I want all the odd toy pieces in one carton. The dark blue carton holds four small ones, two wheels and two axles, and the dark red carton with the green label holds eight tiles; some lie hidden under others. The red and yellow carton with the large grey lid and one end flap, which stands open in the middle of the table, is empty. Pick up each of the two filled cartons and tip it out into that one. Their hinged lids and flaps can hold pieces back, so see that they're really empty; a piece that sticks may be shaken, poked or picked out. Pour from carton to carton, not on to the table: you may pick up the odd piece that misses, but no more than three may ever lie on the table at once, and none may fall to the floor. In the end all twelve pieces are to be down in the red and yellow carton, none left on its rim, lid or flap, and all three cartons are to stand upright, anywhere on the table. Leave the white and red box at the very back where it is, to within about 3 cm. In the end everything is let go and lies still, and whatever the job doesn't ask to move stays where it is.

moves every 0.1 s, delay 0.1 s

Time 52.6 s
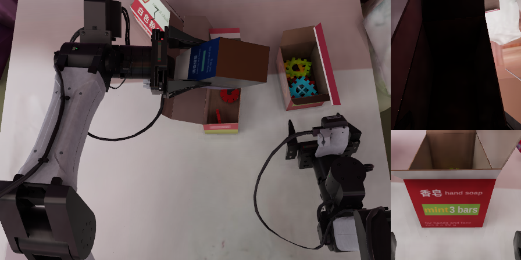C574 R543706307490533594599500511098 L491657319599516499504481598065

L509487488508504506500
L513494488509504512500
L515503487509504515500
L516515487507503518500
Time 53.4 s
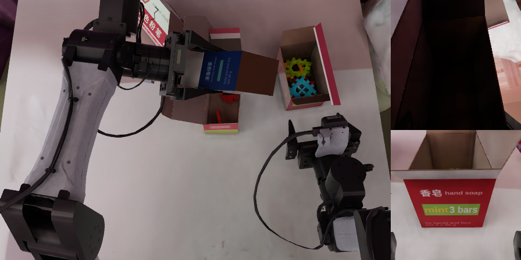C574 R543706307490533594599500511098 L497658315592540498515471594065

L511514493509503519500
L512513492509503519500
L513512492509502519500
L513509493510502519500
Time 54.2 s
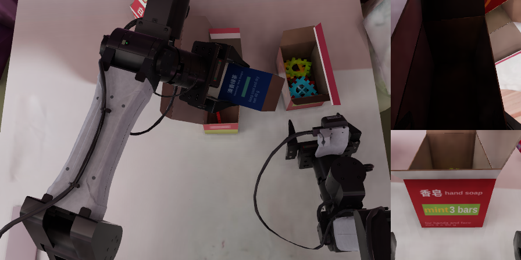C574 R543706307490533594599500511098 L504665311572570501531466589065

L506499495507501511500
L506501495506502509500
L506502495505501509500
L505500496505501509500
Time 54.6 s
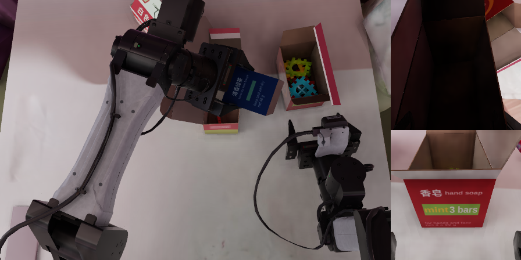C574 R543706307490533594599500511098 L506666310565576504536465587065

L504499497505501507500
L503500498503501504500
L501502498
hold
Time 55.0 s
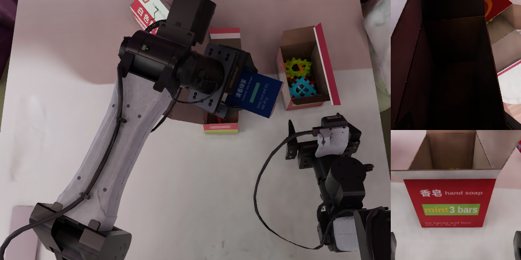C574 R543706307490533594599500511098 L507666310560580507538464585065

hold
L501501498
L501501498
L501500498
L501500498
L501500498
L502500498
L502500498
L502500498
L501500498
L502500498
L502500498
L502500498
L502500498
L502500498
L502500498
L502500498
L501500498
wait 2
L500468507510508501500
L500442515519514501500
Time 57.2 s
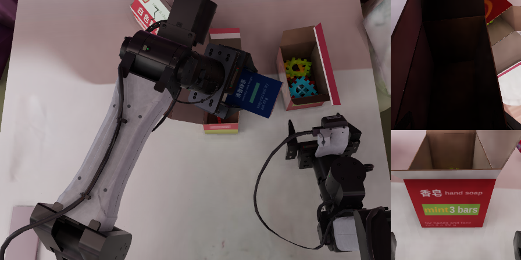C574 R543706307490533594599500511098 L507665310559580507539464585065

L499442514519515501500
L494494484492497502500
L489534468475491506500
L491565456456476503500
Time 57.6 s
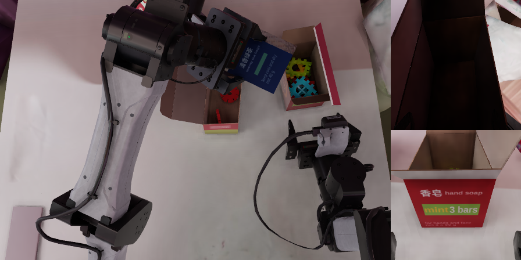C574 R543706307490533594599500511098 L508652313561578513544454577065

L501500496496494498500
L505450521526513495500
L508428533537521493500
L500484501507503497500
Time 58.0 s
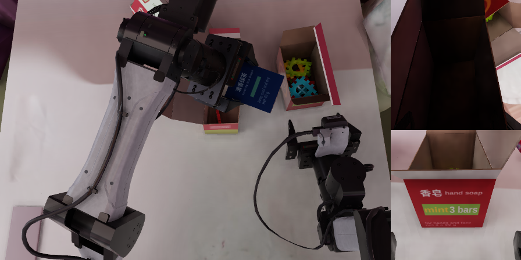C574 R543706307490533594599500511098 L508654313560579511540458581065

L492534477481495504500
L494568462459478503500
L502502500498495498500
L505449524527513494500
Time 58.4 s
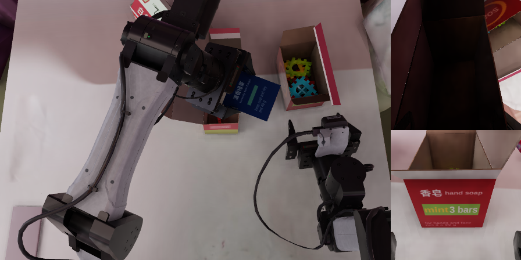C574 R543706307490533594599500511098 L504668305553585495537482591065

L508427534538521492500
L501483501507503497500
L493534477481494504500
L494567462459477503500
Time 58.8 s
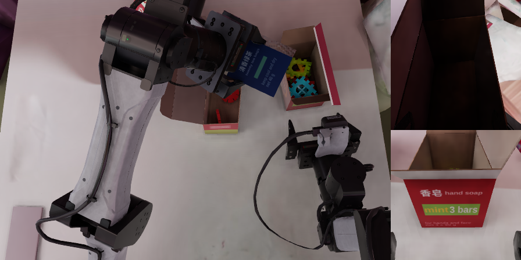C574 R543706307490533594599500511098 L507651312560579512544455578065

L502530492488487497500
L506502510511501493500
L511477521521507491500
L508476515518506492500
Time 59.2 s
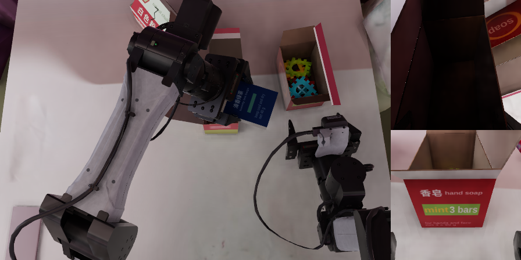C574 R543706307490533594599500511098 L505670307555584499537477590065

L503480506510504495500
L501483502507502496500
L501484500506502496500
L501484500505501496500
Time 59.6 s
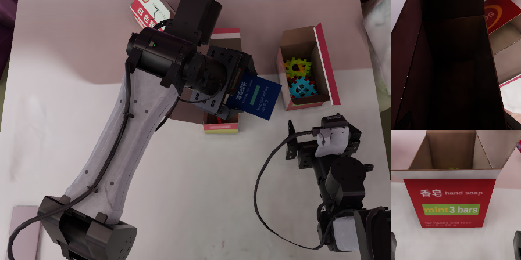C574 R543706307490533594599500511098 L507668309557582504539469587065

L500484500505501497500
L500484499504501497500
L500484499504501497500
L500484499504501497500
L500484499504501497500
L500484499504501497500
L500484499504501497500
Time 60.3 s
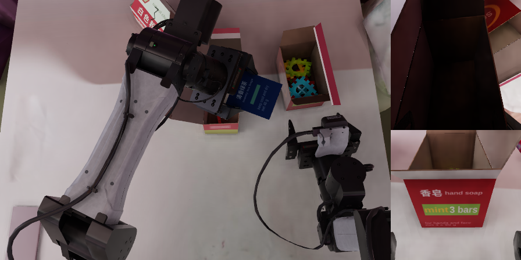C574 R543706307490533594599500511098 L507668310557582505539468586065

L501486499504501497500
L501491499502501498500
L501497500
L501501501
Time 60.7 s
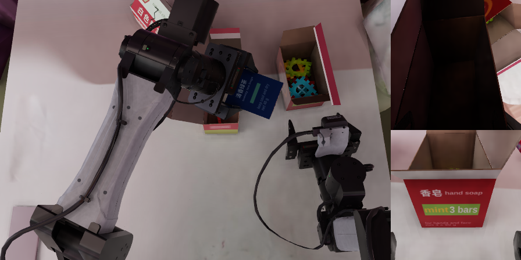C574 R543706307490533594599500511098 L507664309559581507539464585065

L501502501
L501503501
L501503501
L501503501
L501503501
L501504501
L501504500
L501504500
L504506498501501504500
L506508496503502508500
L508512493506504514500
L511516490509506520500
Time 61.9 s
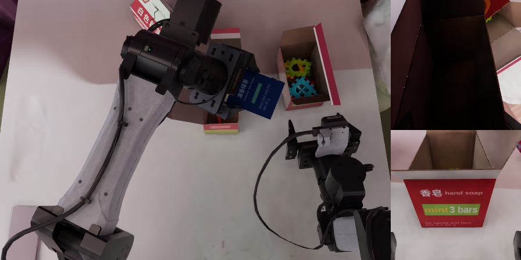C574 R543706307490533594599500511098 L508664309557582508541463583065

L507521488511508523500
L502527489511510525500
L495529490512511525500
L491530490512511525500
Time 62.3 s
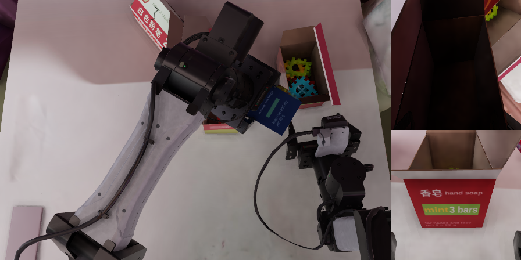C574 R543706307490533594599500511098 L513665303545589512556461573065

L488524489513512524500
L488511490516514522500
L487501492518515520500
L486498493519516519500
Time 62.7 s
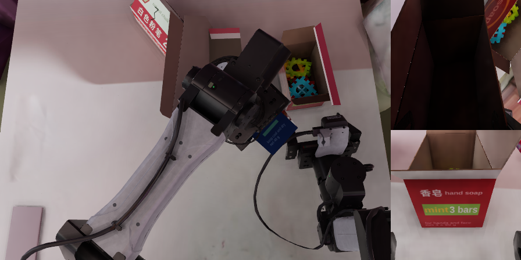C574 R543706307490533594599500511098 L512671298528595517574468560065

L484501494519516518500
L482504495519517518500
L481504497519517517500
L482500499520518516500
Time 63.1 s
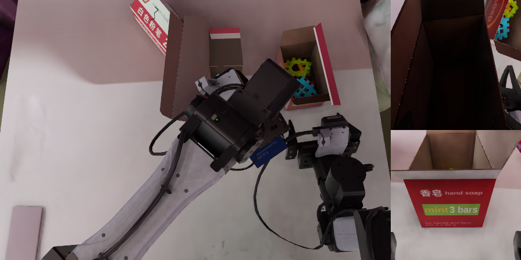C574 R543706307490533594599500511098 L508670292518594527587471540065

L482499502521519514500
L481499503522519513500
L481502505522519512500
L482503507522519510500
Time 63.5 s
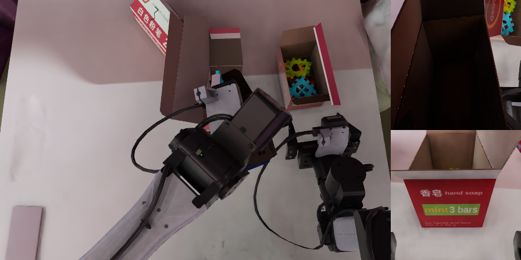C574 R543706307490533594599500511098 L502669289515591539596477517065

L490502510518514508500
L492503512516512506500
L494503514515510505500
L491507511513509506500
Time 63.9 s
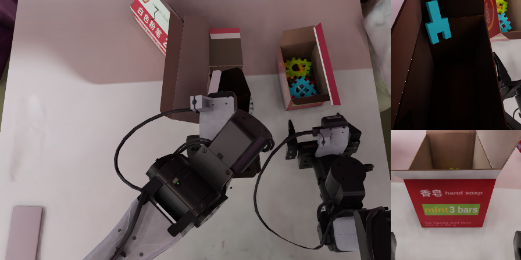C574 R543706307490533594599500511098 L498669288518585549598480498065

L491505510513508505500
L491503512513507504500
L490504512512507504500
L491504512512507503500
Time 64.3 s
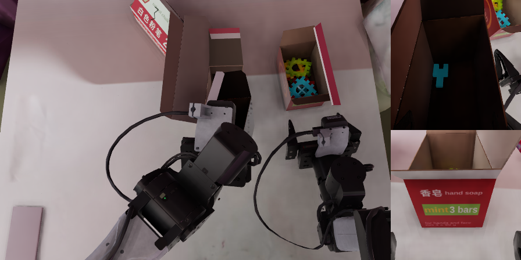C574 R543706307490533594599500511098 L495671287522581554597484484065

L494503512509504503500
L498502510507502502500
L501501510505500501500
L500503508504499501500
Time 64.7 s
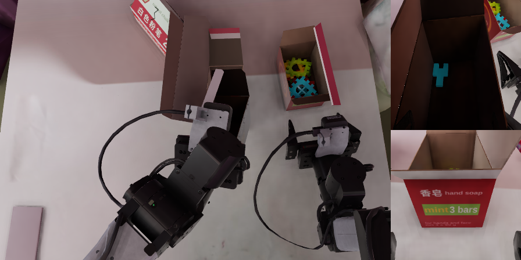C574 R543706307490533594599500511098 L494671289524578558597486479065

L499505507503499501500
L498505507502498501500
L498505506
L498505506502498501500
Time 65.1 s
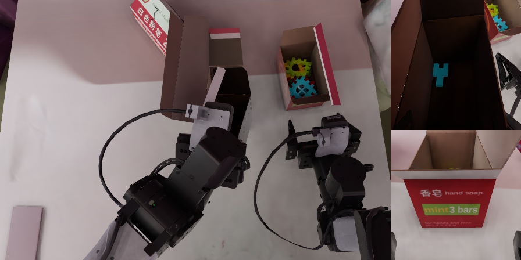C574 R543706307490533594599500511098 L494671289524578558597487478065

L498504506
L498504506
L498505506
L498505506
L498505506
L498505506
L498505506
L498504506
L498503505
L499502504
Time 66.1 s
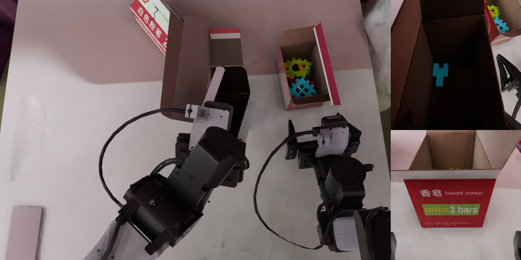C574 R543706307490533594599500511098 L494671290524577559597486478065

L499503503
L499504502
L499504502
L499504502
L499504502
L499504502
L499504501
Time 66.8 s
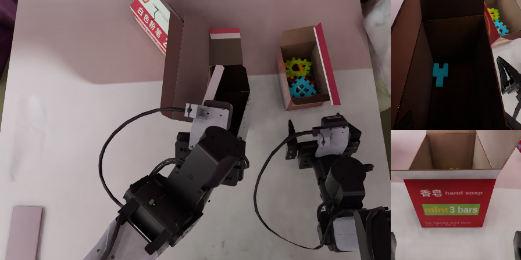C574 R543706307490533594599500511098 L494671290524576560597487479065

L499504501
L499504501
L503502501496496501500
L506500500493493500500
L512495500488488499500
L515490500485483497500
L516490499482480496500
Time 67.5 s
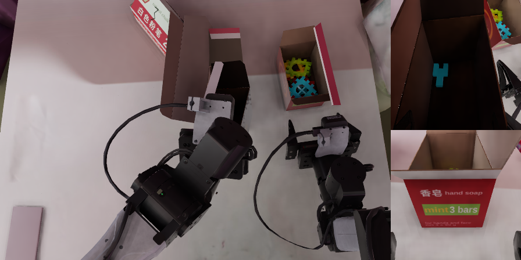C574 R543706307490533594599500511098 L497668293521580557598483488065

L513495497479478496500
L509502496478478496500
L509506494477478495500
L507510494476479494500
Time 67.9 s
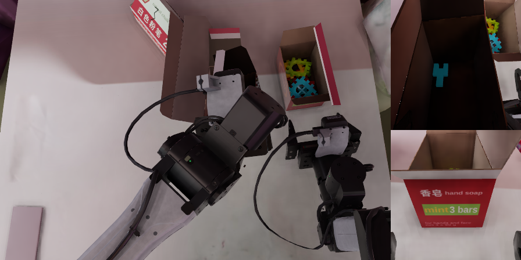C574 R543706307490533594599500511098 L503664296516585550597477508065

L508510495476479493500
L506510497476479491500
L505509498476479490500
L504509497477479489500
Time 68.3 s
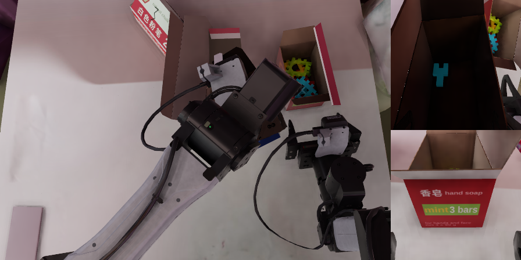C574 R543706307490533594599500511098 L507665298516591538591471530065

L505508497478479488500
L504508497477480488500
L504507499477481487500
L503506500477482486500
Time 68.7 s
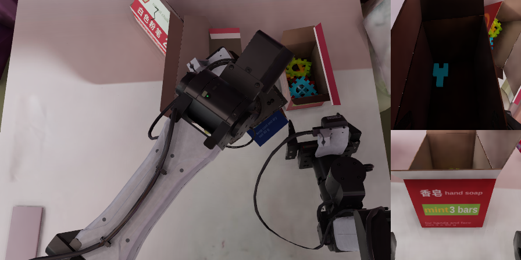C574 R543706307490533594599500511098 L509665302523593528578465552065

L501507499476483486500
L501505498476484485500
L501504499476484484500
L499503498476484483500
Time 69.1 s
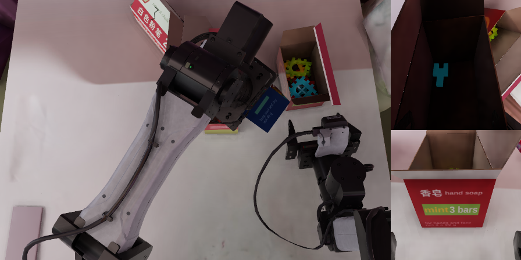C574 R543706307490533594599500511098 L508664307533593519562464570065

L499502498477485482500
L499500498477485481500
L500499500478486480500
L500500502477488479500
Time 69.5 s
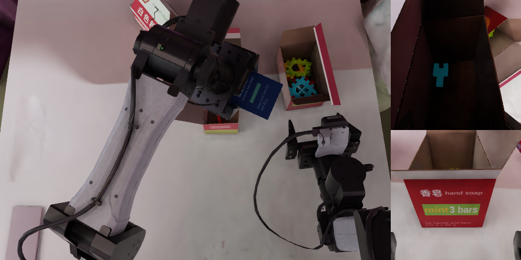C574 R543706307490533594599500511098 L505663310546588512543466584065

L500502503476490479500
L500503503476492479500
L501502503476493479500
L502499500478495479500
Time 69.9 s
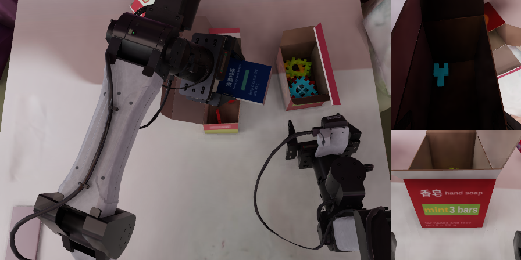C574 R543706307490533594599500511098 L502663314560580506526474593065

L502495499480496479500
L501493498481498479500
L501494498481499479500
L500495498481500479500
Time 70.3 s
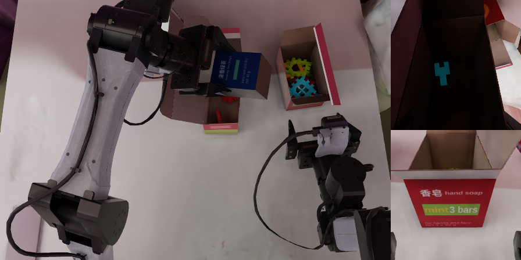C574 R543706307490533594599500511098 L500662317572569500517481597065

L500493496482501479500
L499488494483502478500
L498485493485502477500
L497484493486502476500
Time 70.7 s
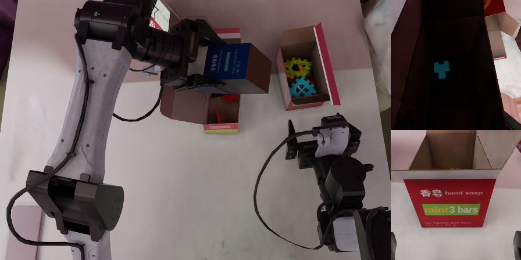C574 R543706307490533594599500511098 L497661320583556496513488598065

L496485493486502476500
L497489492486502477500
L498492493486502479500
L498494493486502481500
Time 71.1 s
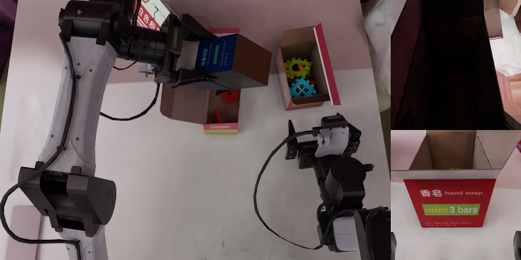C574 R543706307490533594599500511098 L494657320591541494511489599065

L500493494488502484500
L499492494488502485500
L498490495489502485500
L499489495490501487500
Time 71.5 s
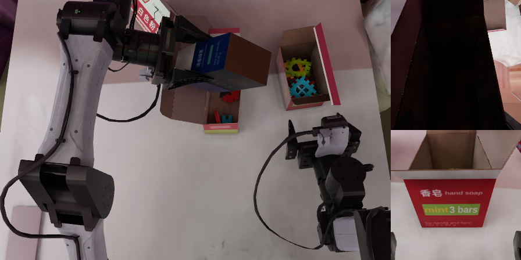C574 R543706307490533594599500511098 L492656321595530491512491599065

L500491494490500489500
L502493493490500491500
L503494493490500492500
L503491494492500493500
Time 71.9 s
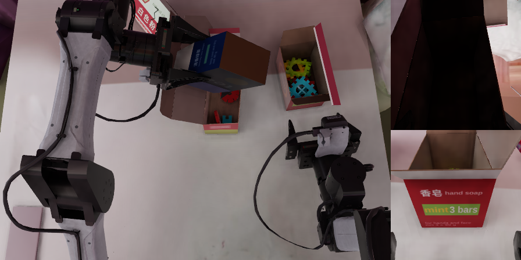C574 R543706307490533594599500511098 L492657320596527490512493599065

L503490494492500493500
L503489495492500493500
L503489495492500493500
L503489495492500493500
L503490495492500493500
L503490495492500494500
L503491495492500494500
L503491495492500494500
L503491495492500494500
L503491495492500494500
L503491495492500494500
